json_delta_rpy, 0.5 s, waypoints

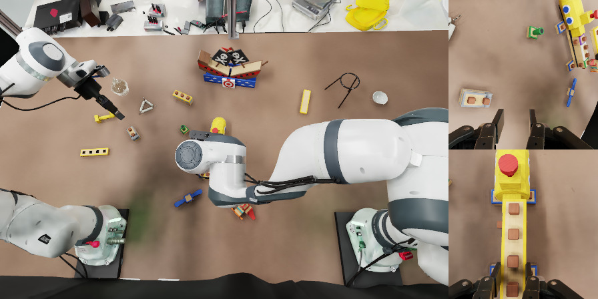R 229 91 116, 20 -5 -98, -16 -99 1, 31. L 408 456 178, -38 -48 -79, -49 -62 61, 35. Camera 10 0 946, 31 4 -95, 1 -100 -4

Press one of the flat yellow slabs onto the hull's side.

{"right": {"position": {"x": 16.0, "y": 2.9, "z": 0.5}, "rotation": {"roll": 0.2, "pitch": -2.2, "yaw": 0.3}, "grip": 0.00}, "left": {"position": {"x": -44.1, "y": 70.7, "z": 5.6}, "rotation": {"roll": 22.3, "pitch": 5.2, "yaw": 44.1}}}
